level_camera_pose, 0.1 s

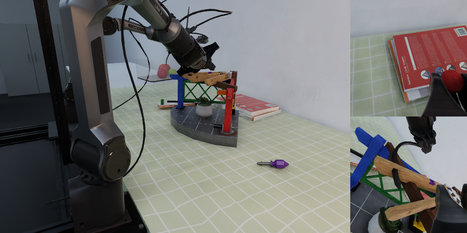R 85 94 785, 25 22 94, 79 -62 -7, 18. L 160 145 1042, 81 55 20, 24 -1 -97, 20. Camera 337, 0 34 94, 100 0 0
R521524446525522594579438493018 L540536511581555520524499403020

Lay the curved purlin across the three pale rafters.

R521524446525521594578438493018 L539536510581555523527500404016
